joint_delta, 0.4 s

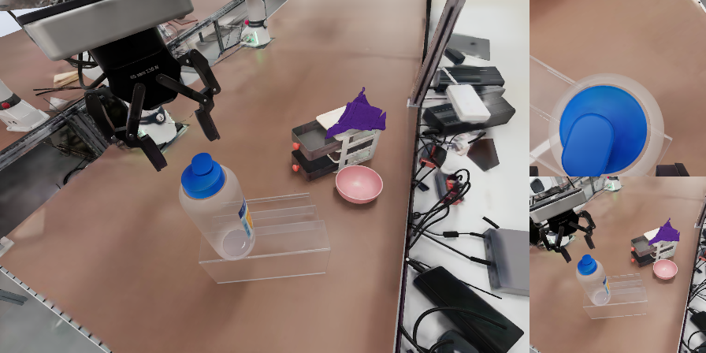R joints -62 17 36 -81 -10 111 7, 606 -376 417, 25 -13 -96, -54 -84 -3, 64. Camera 832 -552 638, -34 56 -75, 91 39 -12

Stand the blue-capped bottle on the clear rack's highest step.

R453367501428587452446500
